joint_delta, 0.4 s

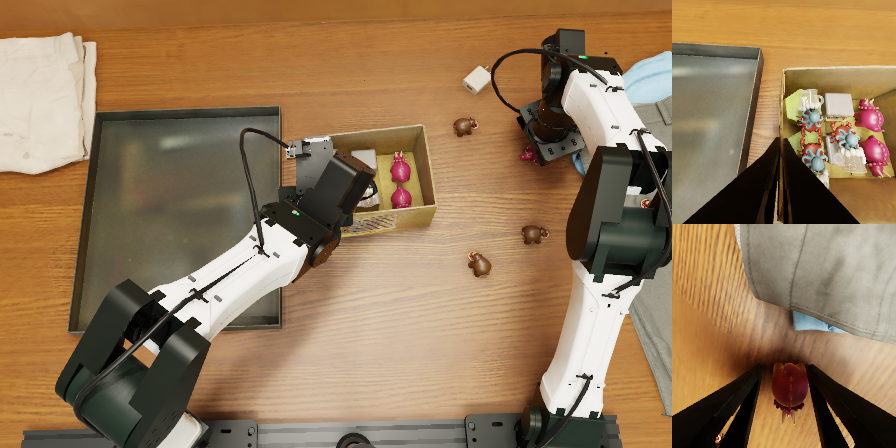R joints -7 137 108 -56 9 65, 469 -333 14, 7 -17 -98, -95 -31 -2, 49. L joints -38 99 59 -18 -26 -33, 369 60 90, 65 5 -76, 6 -100 -1, 5. Camera 17 29 898, 34 0 -94, -2 -100 -1

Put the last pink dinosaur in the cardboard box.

R501507479510498487451 L500500500500500500495
